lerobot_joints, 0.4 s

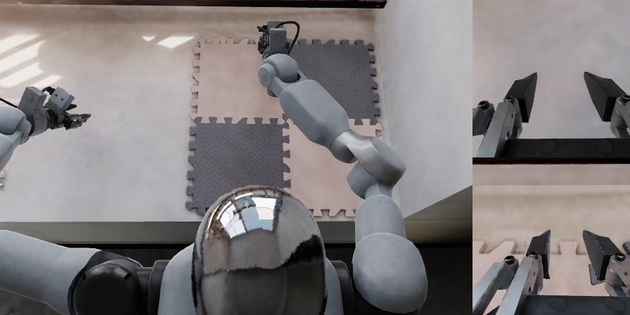R joints -11 78 -30 53 67 -21 35, 787 -84 64, 80 -1 -60, -1 -100 0, 36. L joints 139 17 -67 -79 -74 6 23, 519 479 66, 51 -28 -81, -54 -84 -5, 53. Camera -20 21 1234, 32 0 -95, 1 -100 0
{"right_j1.pos": -11.5, "right_j2.pos": 78.3, "right_j3.pos": -29.9, "right_j4.pos": 52.9, "right_j5.pos": 67.0, "right_j6.pos": -20.9, "right_j7.pos": 35.4, "right_grip.pos": 37, "left_j1.pos": 139.1, "left_j2.pos": 16.9, "left_j3.pos": -67.3, "left_j4.pos": -78.9, "left_j5.pos": -73.8, "left_j6.pos": 5.7, "left_j7.pos": 23.0, "left_grip.pos": 54}

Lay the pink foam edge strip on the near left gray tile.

{"right_j1.pos": -10.3, "right_j2.pos": 77.6, "right_j3.pos": -32.9, "right_j4.pos": 52.9, "right_j5.pos": 69.7, "right_j6.pos": -19.6, "right_j7.pos": 35.9, "right_grip.pos": 38, "left_j1.pos": 139.1, "left_j2.pos": 8.5, "left_j3.pos": -68.0, "left_j4.pos": -77.7, "left_j5.pos": -83.4, "left_j6.pos": 9.0, "left_j7.pos": 13.6, "left_grip.pos": 55}
